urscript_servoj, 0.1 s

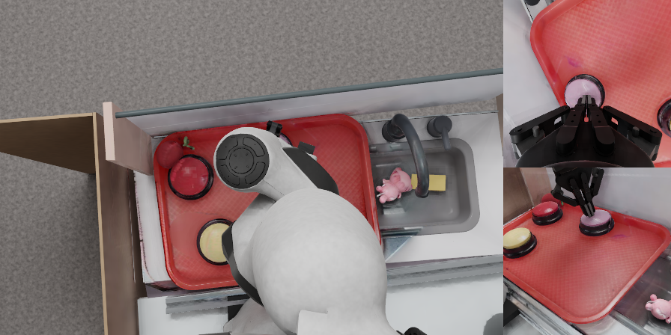R joints -5 -3 -4 -171 -57 173 113, 315 -3 121, 12 -13 -98, -92 35 -16, 1. Camera 208 23 1112, 9 1 -100, -4 -100 -1
servoj([-0.0931, -0.0509, -0.0623, -2.9809, -0.9873, 3.0145, 1.9788])
rq_move(251)

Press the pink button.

servoj([-0.0623, -0.2071, 0.0348, -3.0289, -1.0581, 2.9446, 2.2707])
rq_move(255)
